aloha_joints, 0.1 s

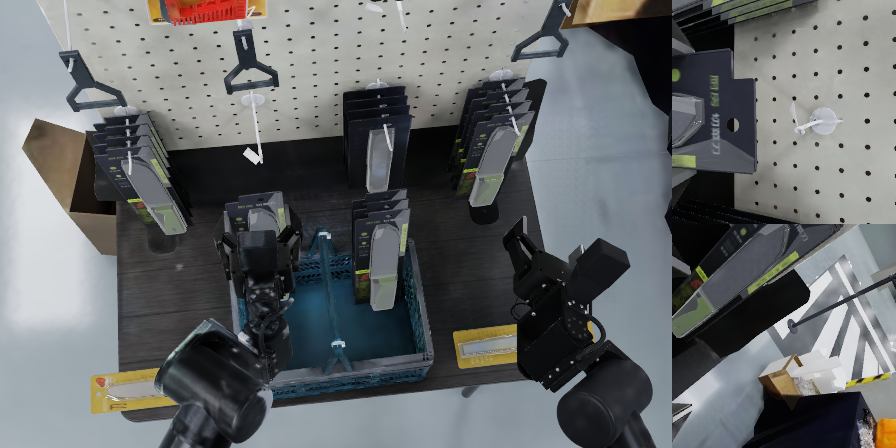R joints 6 -24 8 -119 -61 21 -53, 507 -285 293, 85 -25 -46, -43 -84 -33, 90. L joints -14 19 -30 -110 37 34 44, 570 123 320, 95 3 -32, 3 -100 0, 78. Camera 137 57 1412, 35 -4 -94, -10 -99 0
[-0.237, 0.340, -0.527, -1.913, 0.651, 0.594, 0.759, 0.73, 0.104, -0.426, 0.138, -2.069, -1.062, 0.362, -0.921, 0.85]

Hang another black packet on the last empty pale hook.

[-0.307, 0.334, -0.459, -2.046, 0.753, 0.766, 0.836, 0.63, 0.104, -0.426, 0.138, -2.069, -1.062, 0.362, -0.921, 0.85]
